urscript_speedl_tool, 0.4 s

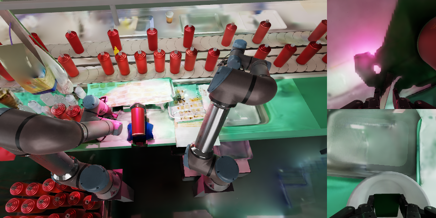R 445 994 810, 2 99 -14, -99 0 -15, 45. L -352 1052 580, 11 96 26, -92 0 38, 23. Camera 1072, -1 86 52, 100 1 0

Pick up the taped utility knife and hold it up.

speedl(in_tool([0.000, -0.001, 0.013, 0.00, 0.00, 0.00]), a=5) # right
rq_move(87) # right
speedl(in_tool([0.000, 0.000, 0.002, 0.00, 0.00, 0.00]), a=5) # left
rq_move(255) # left
